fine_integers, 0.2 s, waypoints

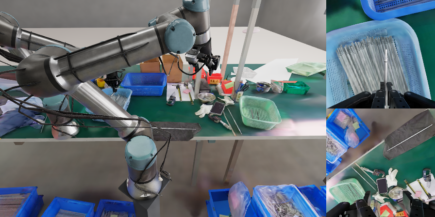R 375 -364 414, 48 1 -88, 0 100 1, 60. L 365 257 137, 0 0 -100, 30 -95 0, 5. Camera -325 -636 706, 68 48 -56, 57 -82 0
37478,-36369,41381,32,26398,137,5955,36531,25686,13745,31017,4818,1,532

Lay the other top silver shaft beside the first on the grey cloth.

37480,-36363,41386,34,26397,136,5956,36563,25201,14252,31000,4806,33,14
